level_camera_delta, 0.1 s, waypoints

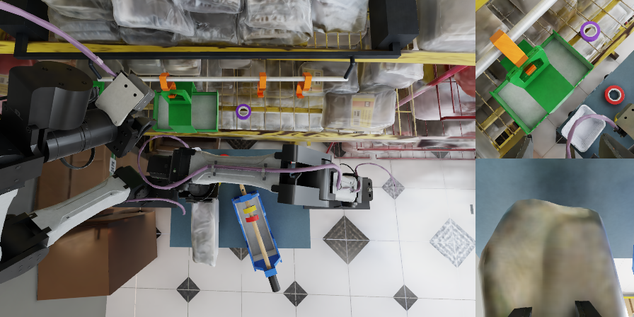R -114 709 -34, 0 89 -46, 100 0 -1, 20. L -194 448 142, 37 82 44, 71 5 -70, 37. Camera 775, -2 99 13, 100 2 0

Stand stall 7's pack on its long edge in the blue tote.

R501499501499500501480 L500500500499500500501
